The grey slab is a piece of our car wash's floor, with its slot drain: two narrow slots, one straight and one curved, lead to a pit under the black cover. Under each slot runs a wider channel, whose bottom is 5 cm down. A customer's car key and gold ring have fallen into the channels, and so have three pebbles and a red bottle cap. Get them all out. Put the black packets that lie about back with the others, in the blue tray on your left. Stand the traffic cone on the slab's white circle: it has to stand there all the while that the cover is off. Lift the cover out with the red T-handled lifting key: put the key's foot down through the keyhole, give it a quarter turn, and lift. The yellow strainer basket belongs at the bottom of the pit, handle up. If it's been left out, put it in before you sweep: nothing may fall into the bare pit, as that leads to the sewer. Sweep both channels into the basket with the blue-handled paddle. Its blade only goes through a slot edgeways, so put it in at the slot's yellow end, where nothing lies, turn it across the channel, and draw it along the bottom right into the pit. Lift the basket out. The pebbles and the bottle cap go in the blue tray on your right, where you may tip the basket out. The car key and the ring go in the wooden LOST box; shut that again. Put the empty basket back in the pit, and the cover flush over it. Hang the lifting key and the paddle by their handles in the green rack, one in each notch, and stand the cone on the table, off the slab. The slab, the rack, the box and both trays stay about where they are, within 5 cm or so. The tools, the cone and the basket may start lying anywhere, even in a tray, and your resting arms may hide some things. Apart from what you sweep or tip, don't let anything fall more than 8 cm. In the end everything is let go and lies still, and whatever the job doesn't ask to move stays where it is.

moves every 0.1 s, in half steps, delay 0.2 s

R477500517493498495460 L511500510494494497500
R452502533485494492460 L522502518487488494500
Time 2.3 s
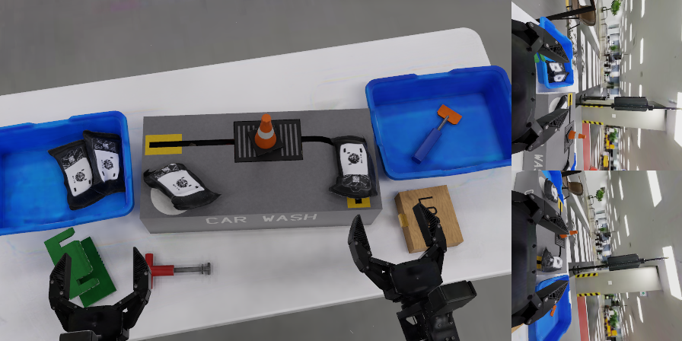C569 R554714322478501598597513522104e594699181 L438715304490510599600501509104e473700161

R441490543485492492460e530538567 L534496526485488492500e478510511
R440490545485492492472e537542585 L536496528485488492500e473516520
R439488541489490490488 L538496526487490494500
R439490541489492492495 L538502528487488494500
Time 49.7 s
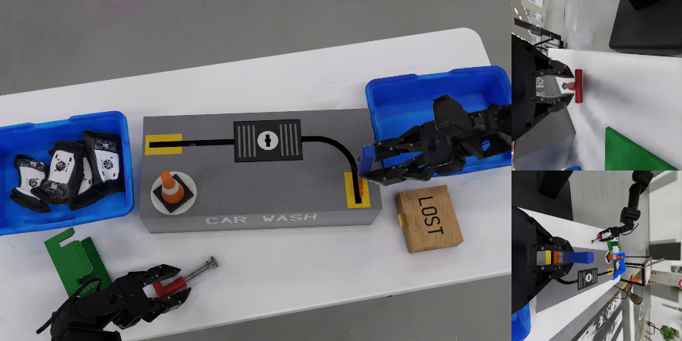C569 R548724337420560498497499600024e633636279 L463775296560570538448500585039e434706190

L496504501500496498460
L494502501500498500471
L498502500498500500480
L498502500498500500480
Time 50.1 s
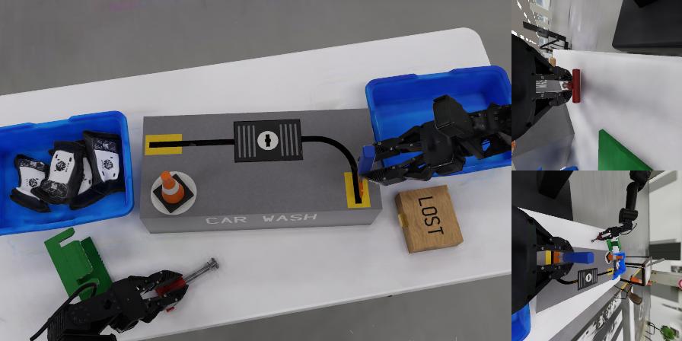C569 R548724337420560498497499600024e633636279 L463775296563567539447500585021e439708190

L498502500500500500480
hold
hold
hold
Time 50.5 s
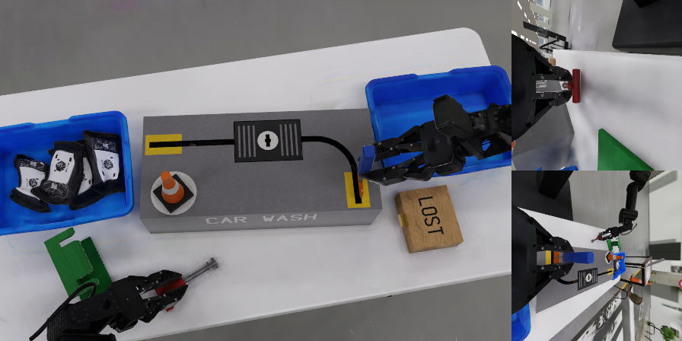C569 R548724337420560498497499600024e633636279 L463775296563567539447500585021e439708190

hold
L500468500
L502438500
L516404515511512506490e511504496
L529392523517520511490e507504507
L537386532521522511490
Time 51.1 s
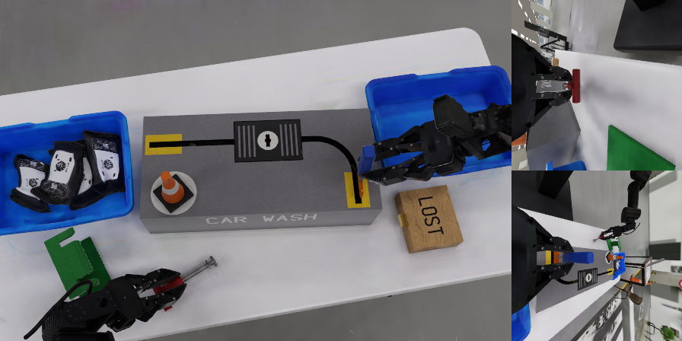C569 R548724337420560498497499600024e633636279 L463768295563568538448500586021e438708189

L539386532522526512490
L544390531522528512490
L543390533522528514490
L541402533524528514490e450482551
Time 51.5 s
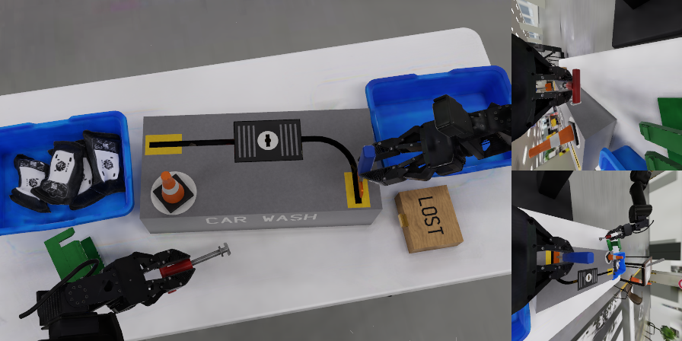C569 R548724337420560498497499600024e633636279 L470747300564568536464486592021e436708192

L537412534524530514490e445476554
L534432530522530514490
L534440530524530512490
L528456527524530512490e464476549
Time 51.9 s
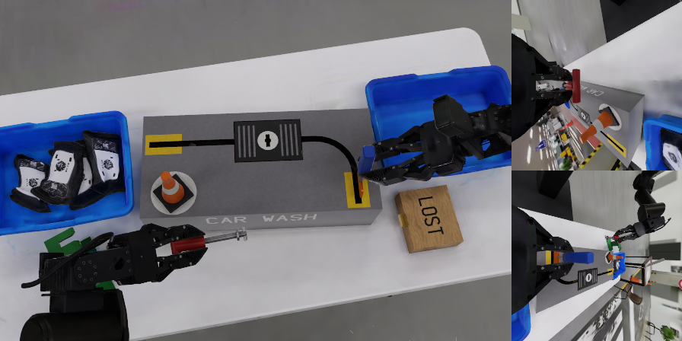C569 R548724337420560498497499600024e633636279 L477729307564569533484469594021e428704202

L524468528524530514490e462472549
L520480527522530514490
L522486528522530512490
L518492529522530512490
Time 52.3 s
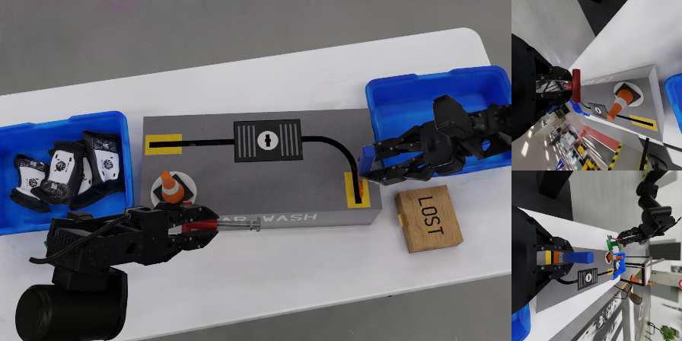C569 R548724337420560498497499600024e633636279 L483721312565569531508453588021e422700212

L518496529522530512490e482476548
L518496529522528512490e482474550
L516498527522530512490
L518498527522530512490
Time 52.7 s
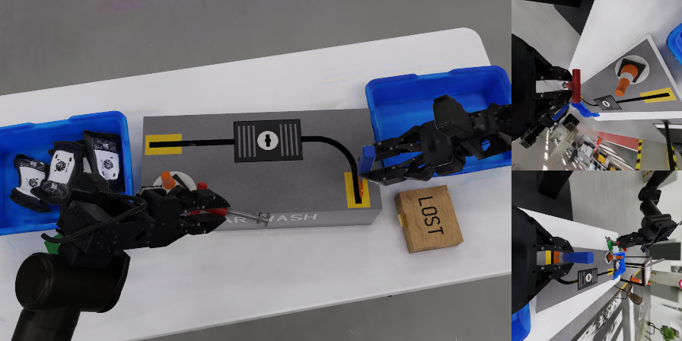C569 R548724337420560498497499600024e633636279 L487720318566570528533440573021e420697222

L518496529522530512490
L520494529523530510490
L517496531523528510490e502474555
L518496529523530510490e504472555
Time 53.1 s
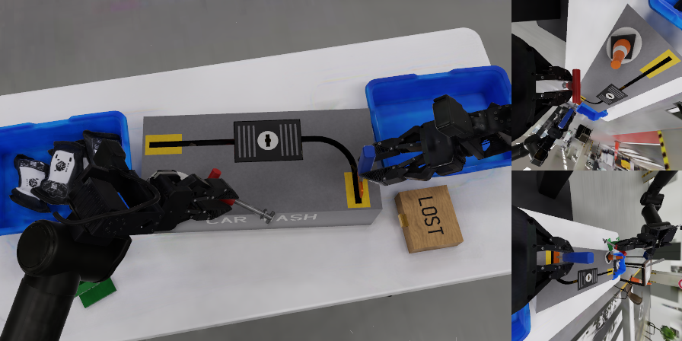C569 R548724337420560498497499600024e633636279 L490720323566571525550434556021e419694231

L516496527523530510490
L520496529521530507490
L520496527521530507490
L520494529523530508490
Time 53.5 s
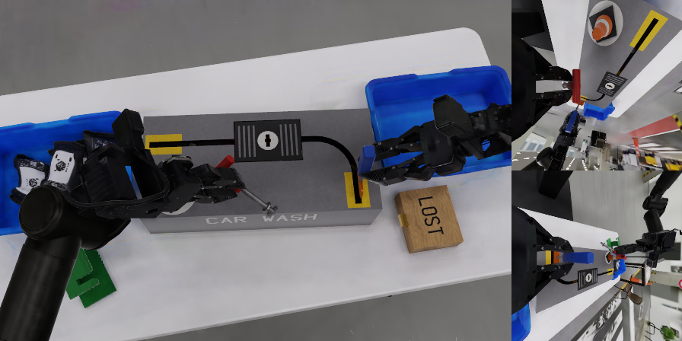C569 R548724337420560498497499600024e633636279 L494720329566572522566430529021e422689244

L520494529523530508490
L520494529523530508490
L518494529523530508490
L517492531523530508490
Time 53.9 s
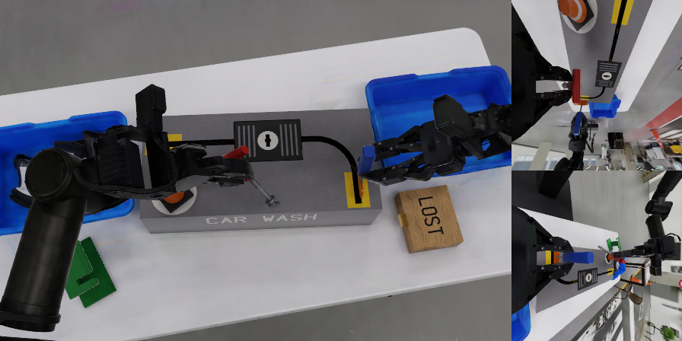C569 R548724337420560498497499600024e633636279 L497720334567572519573431506021e427685254

L519490531523530506490
L519488531523530506490e518454541
L517488531523528506490e501448533
L511492530527530510490
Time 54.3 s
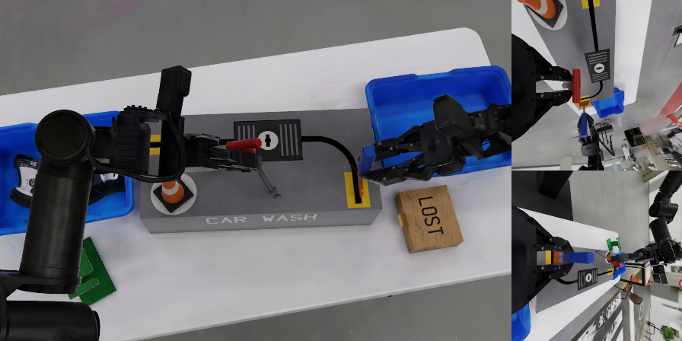C569 R548724337420560498497499600024e633636279 L501721339567572516574436479021e435678264

L516494527525532508490
L518496527525532508490
L514500526525532510490e495446519
L515502523523532510490e499450518
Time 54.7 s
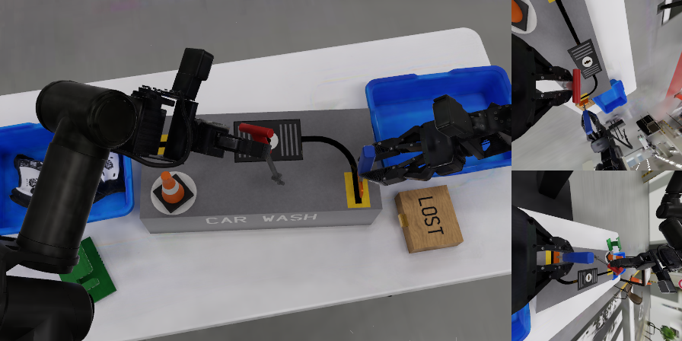C569 R548724337420560498497499600024e633636279 L505719346568572514567445450021e435668270

L508504524523532510490
L508506524523532508490
L510506524523530508490
L509506522523530506490
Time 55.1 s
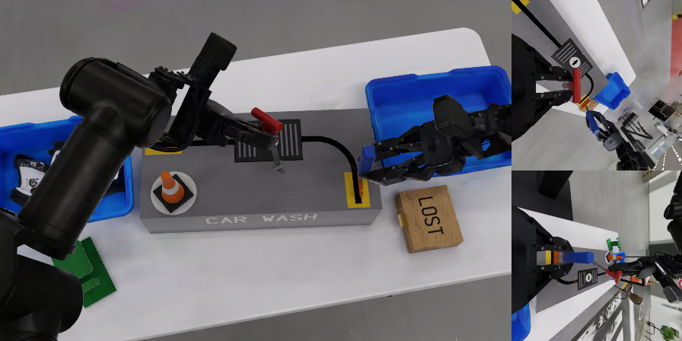C569 R548724337420560498497499600024e633636279 L508719350568573510557457430021e435661273

L509506522523532506490
L503510523521530505490
L503510523521530505490
L495514521522530503490
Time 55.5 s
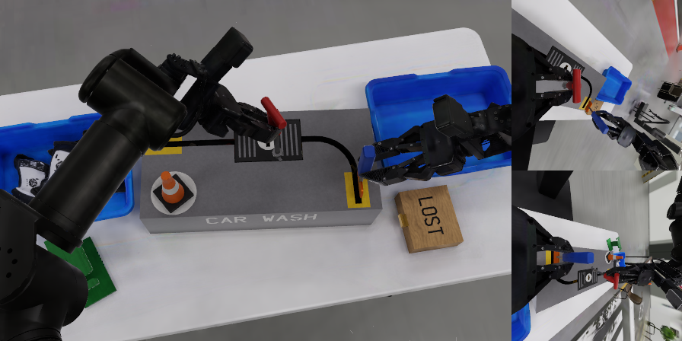C569 R548724337420560498497499600024e633636279 L509721355568573508540472413021e438659275

L495514519520528503490
L494512513512516502490
L497508508510514502490
L497508508512516502490
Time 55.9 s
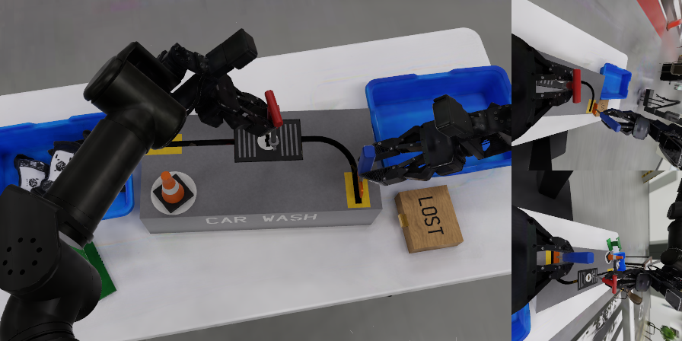C569 R548724337420560498497499600024e633636279 L508723360567574505522486403021e442659277

L496512510512516502490
L497510508508514501490
L497510508508512501490
L496510510510514502490
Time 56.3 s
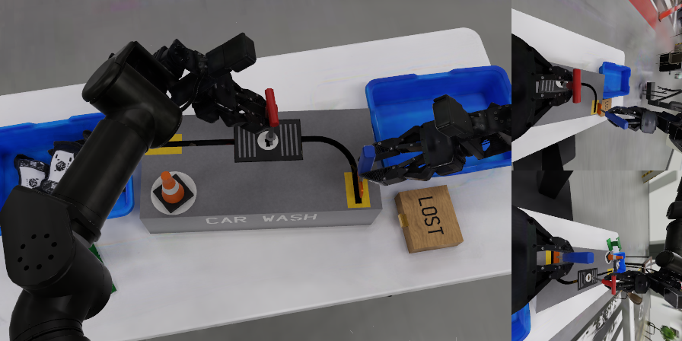C569 R548724337420560498497499600024e633636279 L507724362567574503510495401021e446660278

L499508506508510501490
L502504502
hold
hold
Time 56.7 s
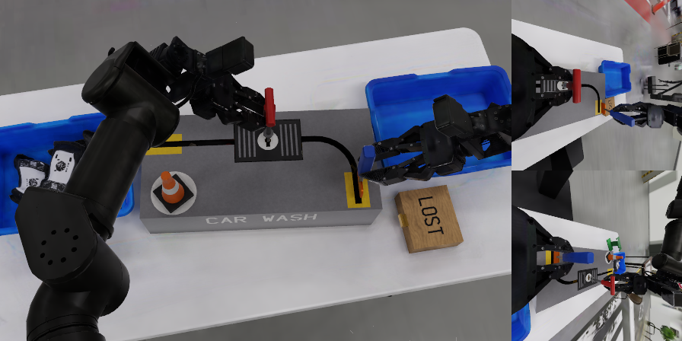C569 R548724337420560498497499600024e633636279 L506725363567574503503500400021e450660279

hold
hold
hold
hold
hold
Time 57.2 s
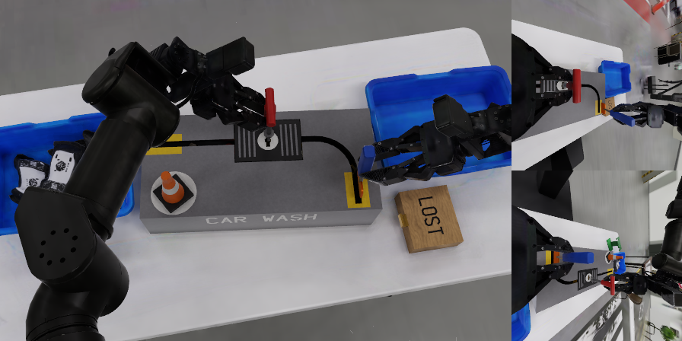C569 R548724337420560498497499600024e633636279 L507725363567574503503501400021e450660279

L496506499
L492510499500502500490
L494514501
L500516502
L502512498
L500510498
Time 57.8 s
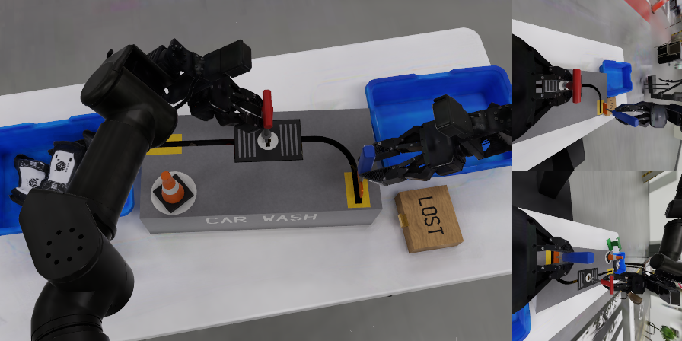C569 R548724337420560498497499600024e633636279 L506727363567574502502501400021e452661279

L500506500
L502506500
L506504499
L504504499
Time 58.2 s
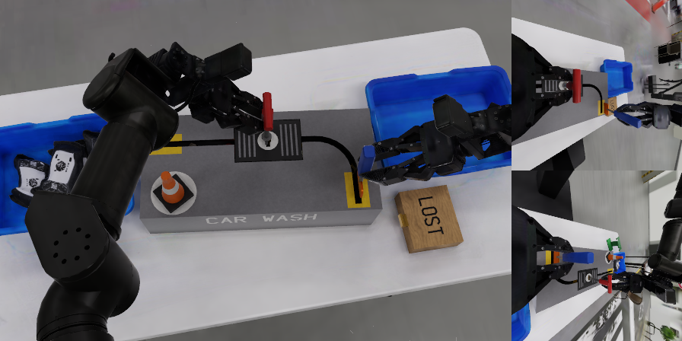C569 R548724337420560498497499600024e633636279 L505729363567574502502501400021e453662279

L498504500
L500506502
L502508502
L502510500
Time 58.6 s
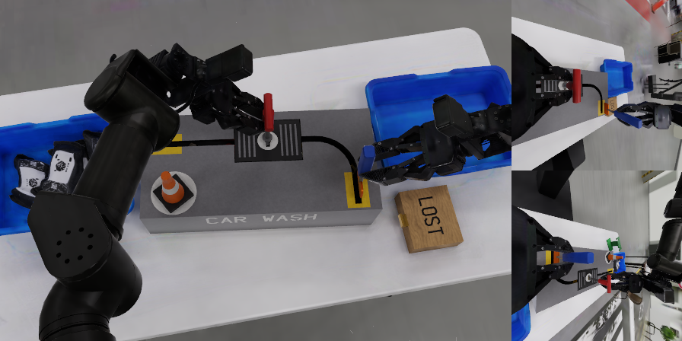C569 R548724337420560498497499600024e633636279 L506730363567574502502501400021e454662279

L500512498
L500514498
L502514498
L502508500
